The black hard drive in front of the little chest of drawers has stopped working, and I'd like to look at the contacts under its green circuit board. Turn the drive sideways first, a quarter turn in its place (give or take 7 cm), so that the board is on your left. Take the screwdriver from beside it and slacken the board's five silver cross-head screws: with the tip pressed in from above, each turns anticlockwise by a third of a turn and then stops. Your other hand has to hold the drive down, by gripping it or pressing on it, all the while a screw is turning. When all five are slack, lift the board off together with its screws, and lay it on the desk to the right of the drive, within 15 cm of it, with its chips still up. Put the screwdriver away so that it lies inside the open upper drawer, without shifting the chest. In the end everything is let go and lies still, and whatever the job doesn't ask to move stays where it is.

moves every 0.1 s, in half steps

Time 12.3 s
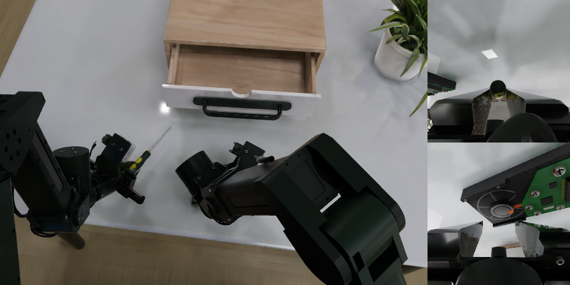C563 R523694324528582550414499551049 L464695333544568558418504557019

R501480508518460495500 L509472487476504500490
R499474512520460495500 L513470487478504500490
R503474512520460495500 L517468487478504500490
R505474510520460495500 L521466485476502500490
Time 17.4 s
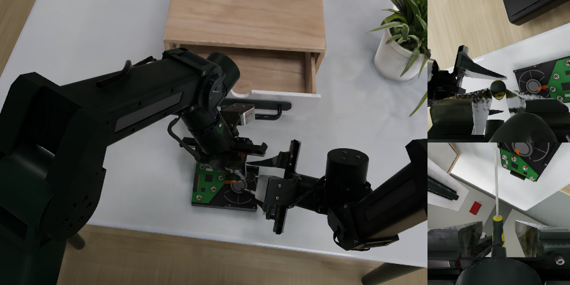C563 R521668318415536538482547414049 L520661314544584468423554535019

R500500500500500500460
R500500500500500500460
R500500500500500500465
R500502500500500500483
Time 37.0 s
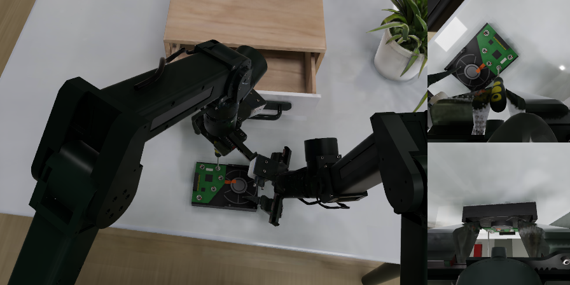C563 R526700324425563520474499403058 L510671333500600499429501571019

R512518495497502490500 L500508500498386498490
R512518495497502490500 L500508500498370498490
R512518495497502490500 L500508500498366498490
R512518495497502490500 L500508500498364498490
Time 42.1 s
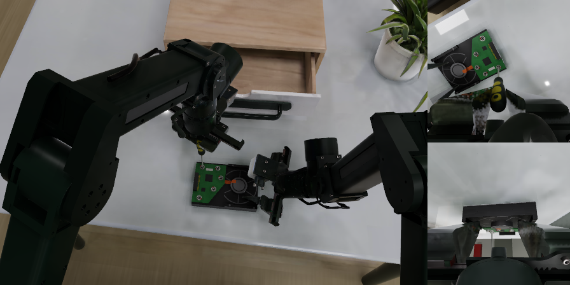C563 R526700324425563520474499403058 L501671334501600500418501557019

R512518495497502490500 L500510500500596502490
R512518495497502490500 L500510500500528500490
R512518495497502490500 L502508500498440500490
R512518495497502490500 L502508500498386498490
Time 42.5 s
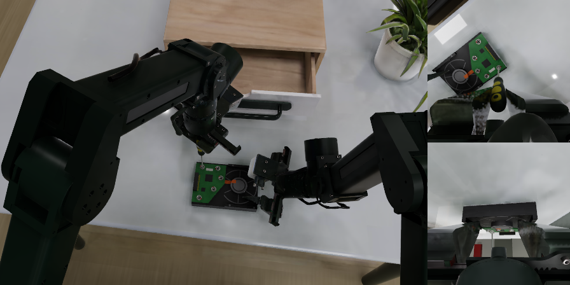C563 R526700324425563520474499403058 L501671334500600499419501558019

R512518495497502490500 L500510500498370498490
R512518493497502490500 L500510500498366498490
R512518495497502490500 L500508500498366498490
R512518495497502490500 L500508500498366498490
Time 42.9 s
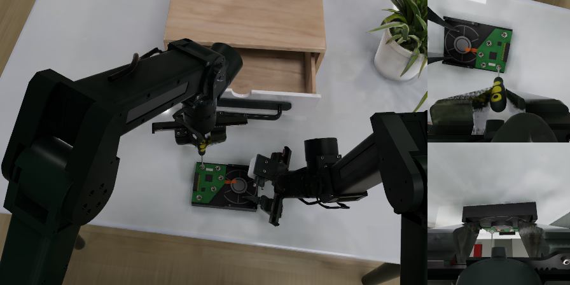C563 R526700324425563520474499403058 L502671335501600500402501481019

R512518495497502490500 L498508500498364498490
R512518495497502490500 L498508500498364498490
R512518495497502490500 L498510500498364500490
R512518495497502490500 L496508500498366500490
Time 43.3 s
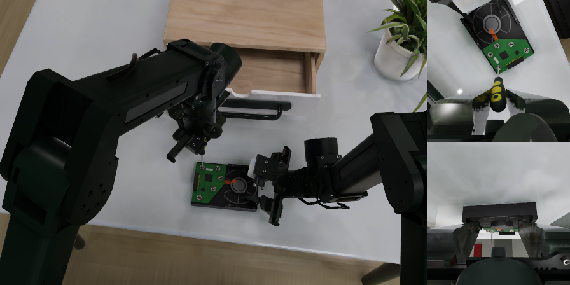C563 R526700324425563520474499403058 L502671336502600500449501414019

R512518495497502490500 L496508498498366500490
R512518495497502490500 L496490498498398500490
R512518495497502490500 L494472498498432502490
R512518495497502490500 L494466478498466502490
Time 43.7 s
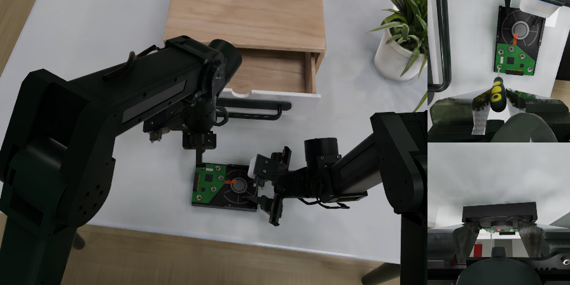C563 R526700324425563520474499403058 L501668337502600502503502400019

R512518495497502490500 L491466457498486502490
R512518495497502490500 L490478443496496504490
R512518495497502490500 L492488446
R512518495497502490500 L493496454
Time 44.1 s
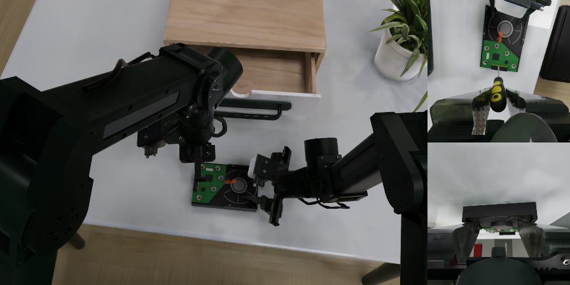C563 R526700324425563520474499403058 L500663327502600500506500400019

R512518495497502490500 L494496464
R512518495497502490500 L494496472
R512518495497502490500 L494498476
R512518495497502490500 L494500478
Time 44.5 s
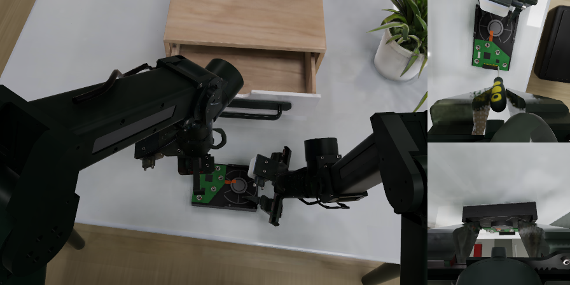C563 R526700324425563520474499403058 L500663322502600500506500400019

R512518495497502490500 L495500482
R512518495497502490500 L493498482
R512518495497502490500 L493500482
R512518495497502490500 L493500482
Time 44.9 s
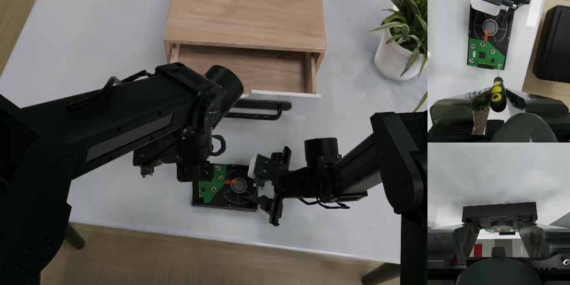C563 R526700324425563520474499403058 L500662319502600500506500400019

R512518495497502490500 L495500488
R512518495497502490500 L496500494500546504490
R512518495497502490500 L494500496502594504490
R512518495497502490500 L494502498502624504490
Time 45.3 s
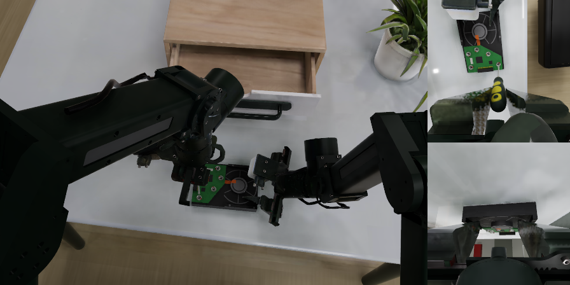C563 R526700324425563520474499403058 L500662318502600501471501404019

R512518495497502490500 L494502498502630504490
R512518495497502490500 L494502498502632506490
R512518495497502490500 L496502498502634506490
R512518495497502490500 L494502500502634506490
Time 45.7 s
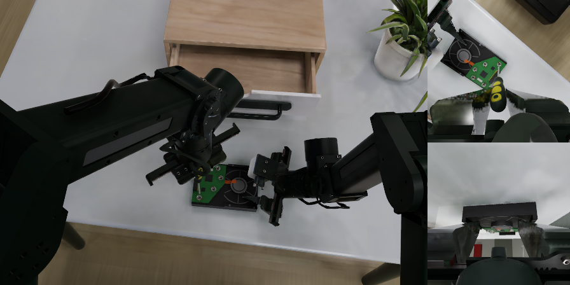C563 R526700324425563520474499403058 L500662317502600500410502456019

R512518495497502490500 L494502500500634506490
R512518495497502490500 L496500500500634506490
R512518493497502490500 L496502500500634504490
R512518495497502490500 L496502500500586504490
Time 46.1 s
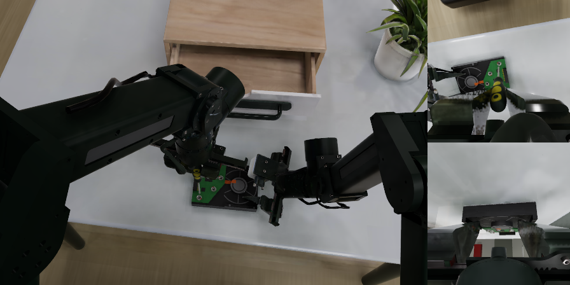C563 R526700324425563520474499403058 L500662316501600499406501533019

R512518495497502490500 L498502498500538502490
R512518495497502490500 L498502500500510502490
R512518495497502490500
R512518495497504490500
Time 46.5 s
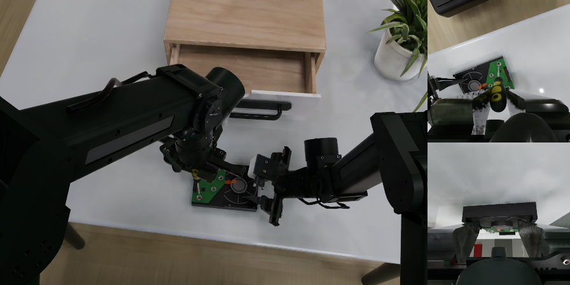C563 R526700324425563520474499403058 L499662316501600500410501543019

R512518495497502490500
R512520493495502490500
R512518493497502490500
R512518495497502490500
R512518495497502490500
R512518495497502490500
R512518493497502490500 L500520498500514500490
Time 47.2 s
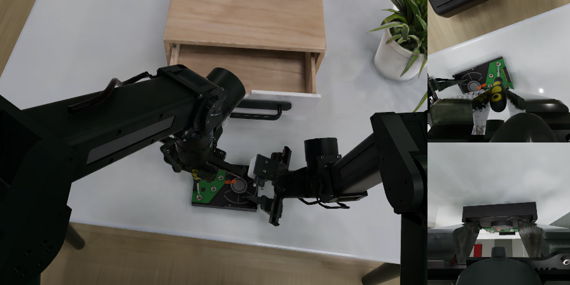C563 R526700324425563520474499403058 L499663316500600499410501544019

R512518495497502490500 L498540498500528500490
R512518495497502490500 L500538498500522500490
R512518495497502490500 L500526502502510500490
R512518495497502490500 L502520504
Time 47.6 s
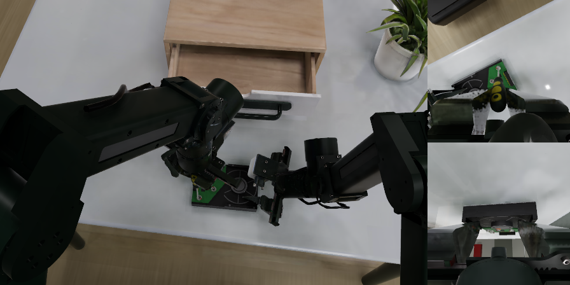C563 R526700324425563520474499403058 L499669315500600499415500553019

R512518495497502490500 L500522502
R512518495497502490500 L502518502
R512518495497502490500 L502520504
R512518495497504490500 L502518504500548498490
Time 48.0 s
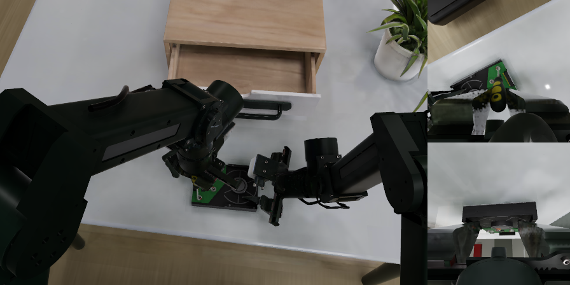C563 R526700324425563520474499403058 L499670316500600499418500557019

R512518495497504490500 L502518504500594500490
R512518493495504490500 L500512498500528500490
R512520493495502490500 L498508498500440498490
R512520493497502490500 L498508498498384498490
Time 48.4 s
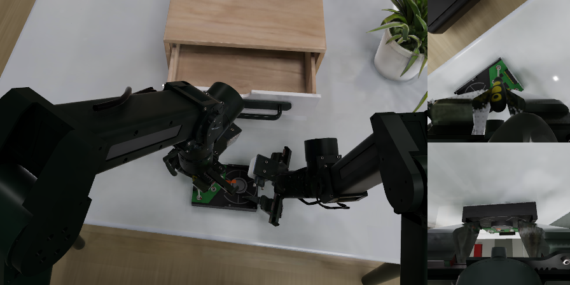C563 R526700324425563520474499403058 L499671316500600500419500558019

R512518495497502490500 L500508498498370498490
R512518495497502490500 L500508498498366498490
R512518495497502490500 L498508500498364498490
R512518495497502490500 L498508500498364498490
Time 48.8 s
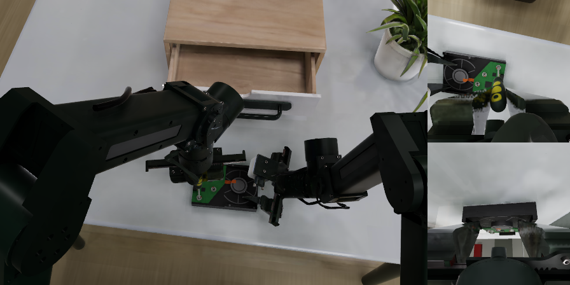C563 R526700324425563520474499403058 L500671317501600500402501481019

R512518495497502490500 L498508498498364498490
R512518495497502490500 L496508498498364498490
R512518495497502490500 L496508498498364498490
R512518495497502490500 L496508498498364500490
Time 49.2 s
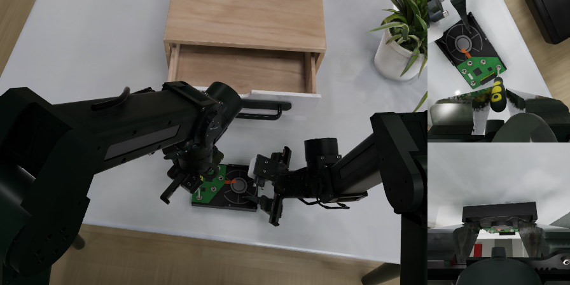C563 R526700324425563520474499403058 L500671318501600500449501414019

R512518495497502490500 L496508498498364500490
R512518495497502490500 L494490498498398500490
R512518495497502490500 L494472496498432500490
R512518495497502490500 L490452501508476497490
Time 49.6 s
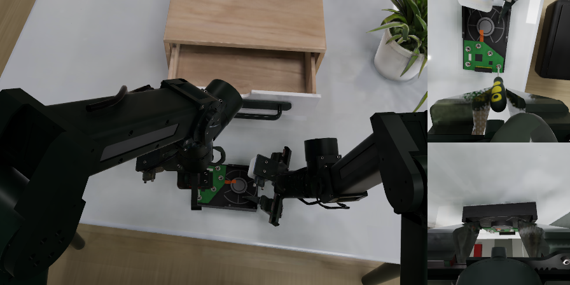C563 R526700324425563520474499403058 L500668318502600502502502400019

R512518495497502490500 L486440503514506497490
R512518495497502490500 L477436512518520497490
R512518495497502490500 L469436516518524499490
R512518495497502490500 L471454514514518499490
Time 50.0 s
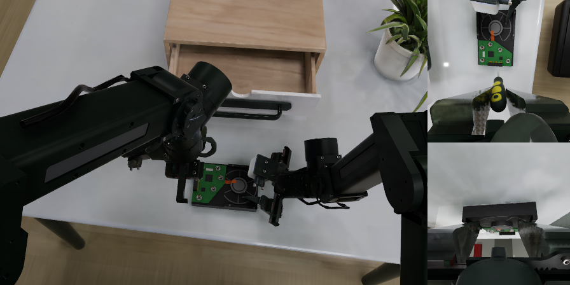C563 R526700324425563520474499403058 L497655321507599512493513401019

R512510495495500488500 L467456516512516499490
R512500495495498484500 L461450519512518499490
R510494493495498484500 L461446521514518499490
R500482494497496490500 L459450521514520497490
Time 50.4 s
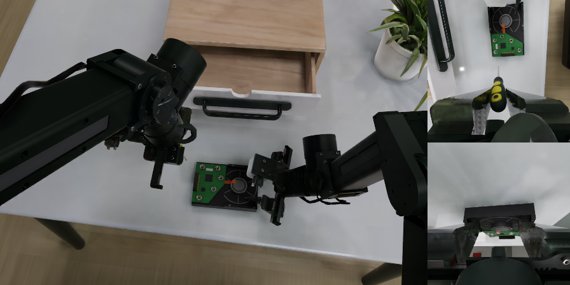C563 R528700324431570518475500403058 L490646325510597520483522404019

R490472497498494494500 L457450523512522497490
R484464499498494498500 L459454523512520497490
R472460502500494498500 L461452523514522497490
R462460505500492498500 L458448527516524497490
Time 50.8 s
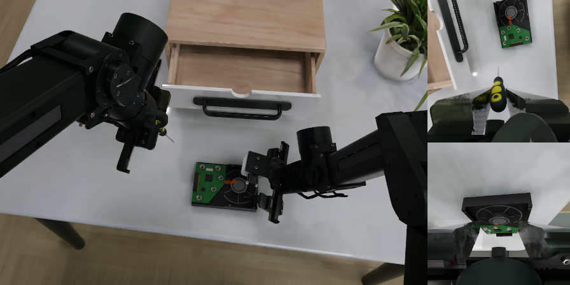C563 R525696323435575515478500402058 L482637329515595526472530409019

R464466504500494500500 L465458522514518497490
R458472505498494500500 L471462520516520497490
R448474506496494498500 L471462522518526495490
R436476506498494498500 L479472517523562510490
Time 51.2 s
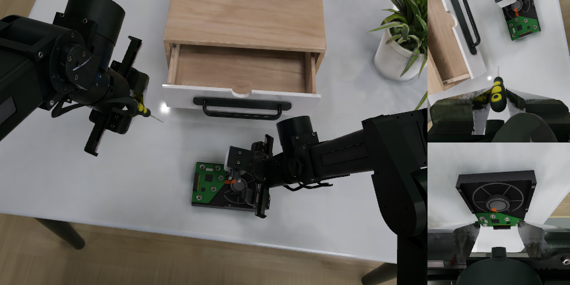C563 R517693324438578512482501402058 L476630333521592533458538418019

R440482506498494498500 L493488509526586526490
R460488505 L504494502520574525490
R468494502496496500500 L502494504520568525490
R468496500496496500500 L502494504520568525490
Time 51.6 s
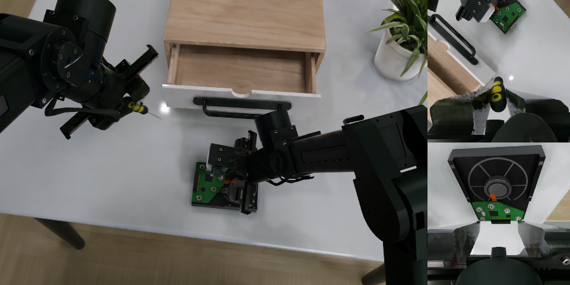C563 R511692325441580510485501401058 L476630333522592533421537451019

R466494500496496500500 L502494504520564523490
R472494502 L500494504515554519490
R482494501 L502494504511532511490
R484494501498498504500 L502494504511534511490
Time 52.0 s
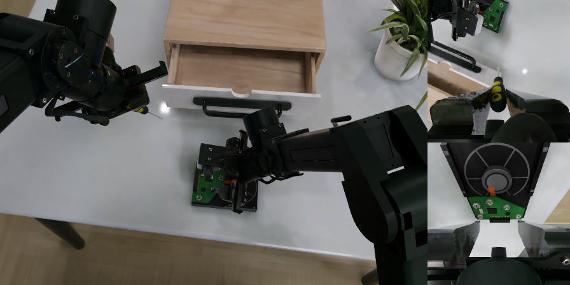C563 R507693325443582508486501401058 L476630333522592533406529482019

R478494502498496502500 L502496504513544515490
R474494502498494500500 L500496504515552519490
R476496500496494502500 L500496504517556521490
R482496499 L500496504513544515490
